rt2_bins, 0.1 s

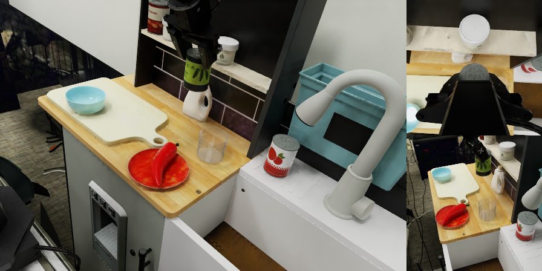R 358 -13 162, 50 3 -86, 6 -100 0, 43. Camera -10 -318 331, 68 48 -56, 66 -74 16

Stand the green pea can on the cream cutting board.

0 123 142 112 127 128 134 114
